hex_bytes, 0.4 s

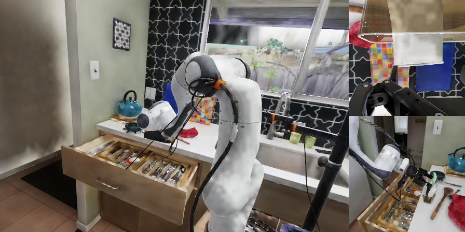R -13 380 1066, 30 34 89, -94 -2 33, 86. Camera 490, 3 28 96, 99 -11 0

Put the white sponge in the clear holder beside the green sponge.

6ED80861E8097F1807054
